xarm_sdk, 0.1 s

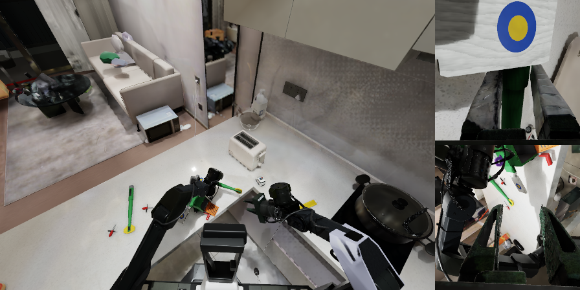R 298 -105 252, 40 67 -62, -58 -34 -74, 32. L 518 74 86, 71 6 -71, 70 -23 68, 26. Camera -50 2 966, 70 3 -72, 4 -100 0
right.set_servo_cartesian([298.3, -104.5, 252.1, -129.8, 14.4, -42.7])
right.set_gripper_position(273)
left.set_servo_cartesian([517.9, 73.9, 86.5, 136.1, -11.7, 83.1])
left.set_gripper_position(218)

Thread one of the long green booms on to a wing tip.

right.set_servo_cartesian([298.3, -104.5, 252.0, -129.8, 14.5, -42.6])
right.set_gripper_position(274)
left.set_servo_cartesian([516.9, 74.8, 84.3, 136.4, -12.0, 83.1])
left.set_gripper_position(109)
